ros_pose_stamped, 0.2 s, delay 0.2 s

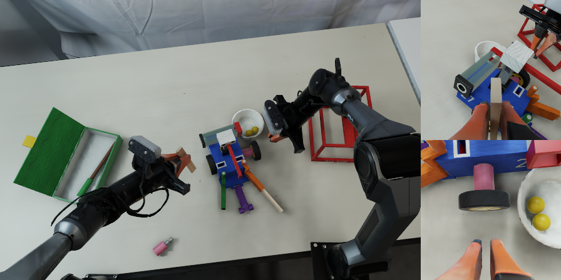R 326 -186 80, -11 43 -90, 99 11 -7, 0. L 267 53 167, 53 -72 -45, -68 -68 29, 5. Camera 9 -5 867, 39 -1 -92, -12 -99 -4
right_pose: {position: {x: 0.3262, y: -0.1863, z: 0.0796}, orientation: {x: -0.654, y: -0.722, z: -0.124, w: 0.190}}
right_gripper: {position: 0.0000}
left_pose: {position: {x: 0.2671, y: 0.0527, z: 0.1669}, orientation: {x: 0.813, y: -0.257, z: 0.422, w: 0.309}}
left_gripper: {position: 0.0054}

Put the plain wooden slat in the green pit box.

left_pose: {position: {x: 0.2831, y: 0.1205, z: 0.1658}, orientation: {x: 0.855, y: 0.027, z: 0.409, w: 0.317}}
left_gripper: {position: 0.0000}
